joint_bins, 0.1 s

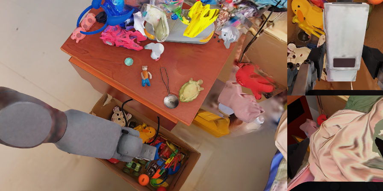R joints -69 -6 55 66 56 -33 -65, 542 -575 719, 71 38 -59, 48 -87 2, 92. L joints 140 89 -63 -89 -96 33 5, 397 23 223, 0 1 -100, -99 -10 0, 51. Camera 366 -47 1254, 24 11 -96, 40 -92 0

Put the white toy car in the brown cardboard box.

128 128 128 128 128 128 128 255 142 131 130 142 133 125 129 25
